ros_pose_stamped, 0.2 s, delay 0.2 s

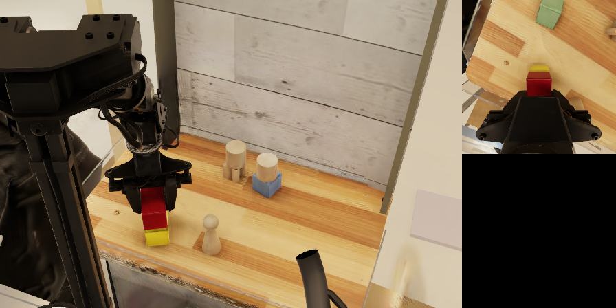R 240 83 59, 0 -1 -100, 48 -88 1, 29. Camera -179 -181 599, 68 26 -69, 35 -94 0
pose: {position: {x: 0.2405, y: 0.0829, z: 0.0592}, orientation: {x: 0.969, y: 0.249, z: -0.002, w: 0.003}}
gripper: {position: 0.0293}

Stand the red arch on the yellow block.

pose: {position: {x: 0.2402, y: 0.0827, z: 0.0531}, orientation: {x: 0.969, y: 0.248, z: -0.003, w: 0.002}}
gripper: {position: 0.0000}
